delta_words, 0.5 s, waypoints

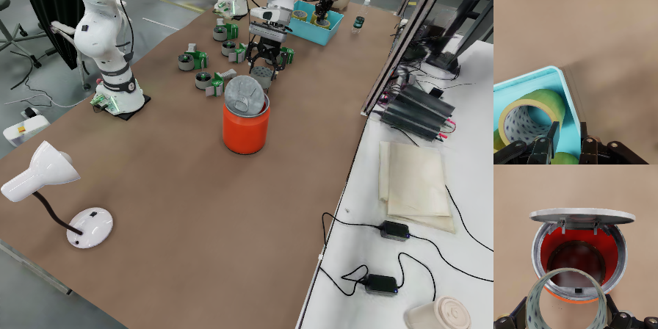R 92 595 824, -19 90 -40, -93 -4 36, 80. L 468 715 1557, 1 100 0, -75 0 -66, 28. Camera 863, 5 81 58, 100 -6 0

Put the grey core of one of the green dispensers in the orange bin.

R right 2 up 1 near 11 tipnear 3 cw 5 tipright 1 close 23 L right 45 up 6 away 51 cw 5 close 1
